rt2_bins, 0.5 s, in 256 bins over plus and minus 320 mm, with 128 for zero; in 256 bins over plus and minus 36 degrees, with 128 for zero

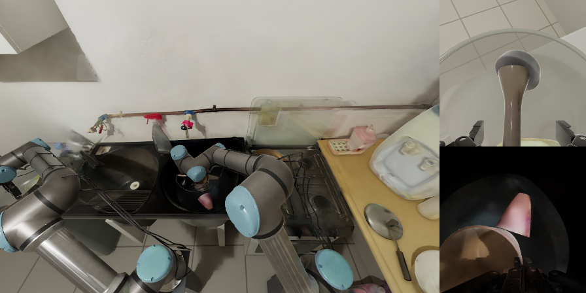R 432 253 22, 3 -10 -99, -76 65 -9, 5. L 297 1172 128, -16 28 -95, 47 87 18, 88. Camera -106 58 970, 66 4 -75, 3 -100 -2

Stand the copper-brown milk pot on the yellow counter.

0 119 87 167 131 125 146 254 128 128 128 128 128 128 0
